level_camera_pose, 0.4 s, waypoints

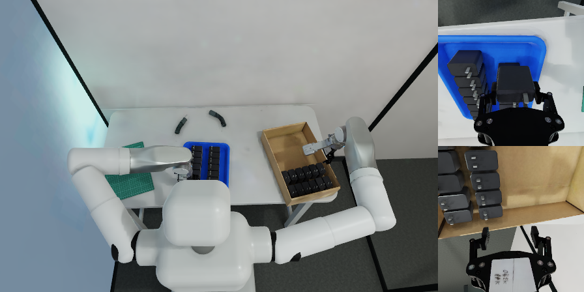R 480 1050 616, -2 98 21, -23 -21 95, 68. L -132 1098 497, 1 99 12, -100 1 4, 56. Camera 1218, 0 85 53, 100 0 0
R620762404498598521477479595068 L467775374501599512400501504056

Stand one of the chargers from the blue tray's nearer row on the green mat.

R620762404498598521477479595070 L426771380498599512401500484042
